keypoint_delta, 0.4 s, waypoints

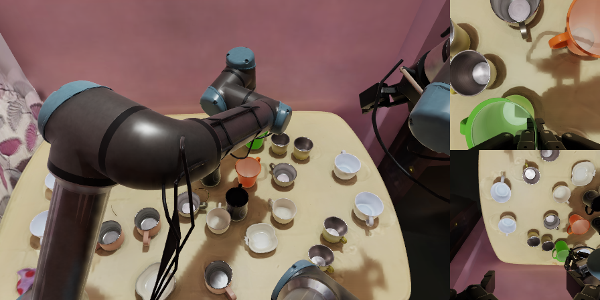R 315 443 473, -4 88 48, -100 0 -7, 88. L 72 807 739, 10 99 6, -86 12 -50, 5. Camera 880, 0 77 64, 100 0 0

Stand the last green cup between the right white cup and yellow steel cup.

L497476498485502489516498508
